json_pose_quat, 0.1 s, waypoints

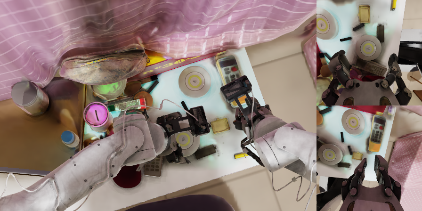R 375 -274 110, 54 6 -84, 26 -96 10, 22. L 338 -99 65, 3 -47 -88, -100 -7 0, 111. Camera 186 -8 1288, 20 -4 -98, -21 -98 0
{"right": {"position": [0.375, -0.274, 0.110], "rotation": [0.010, 0.949, 0.142, 0.281], "gripper": 0.022}, "left": {"position": [0.338, -0.099, 0.065], "rotation": [0.167, 0.710, -0.661, 0.178], "gripper": 0.111}}

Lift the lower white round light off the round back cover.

{"right": {"rotation": [0.010, 0.949, 0.143, 0.283], "gripper": 0.021}, "left": {"position": [0.340, -0.108, 0.029], "rotation": [0.170, 0.710, -0.661, 0.174], "gripper": 0.112}}
